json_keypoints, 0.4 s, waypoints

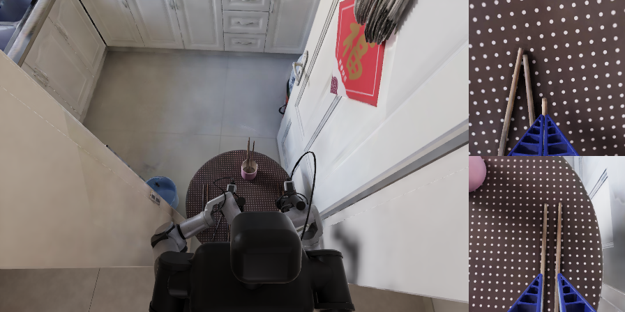R 325 -205 110, 53 4 -85, 7 -100 0, 17. L 296 59 29, 23 -2 -97, -12 -99 -1, 3. Camera 37 37 1314, 39 0 -92, -2 -100 -1
{"right": {"points": [262.3, -209.8, 212.4, 324.1, -186.9, 110.5, 326.6, -223.3, 110.3]}, "left": {"points": [268.5, 61.0, 145.8, 295.0, 47.0, 29.0, 297.7, 70.2, 29.2]}}

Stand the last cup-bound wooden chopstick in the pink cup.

{"right": {"points": [262.2, -209.5, 212.3, 324.0, -186.5, 110.3, 326.5, -223.4, 110.2]}, "left": {"points": [324.7, 30.6, 235.6, 395.3, 9.9, 140.2, 398.1, 29.7, 140.1]}}
